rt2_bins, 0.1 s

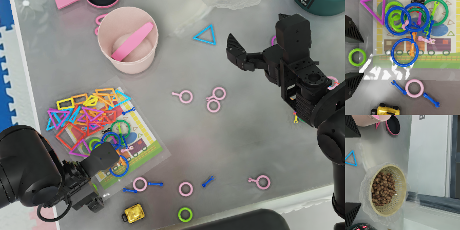R 483 -230 226, 80 13 -58, 15 -99 -1, 108. L 253 208 15, 0 0 -100, -94 -35 -1, 55. Camera 154 27 1110, 20 -5 -98, -25 -97 0

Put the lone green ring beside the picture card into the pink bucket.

0 128 128 128 128 128 128 0 128 128 127 128 129 128 219
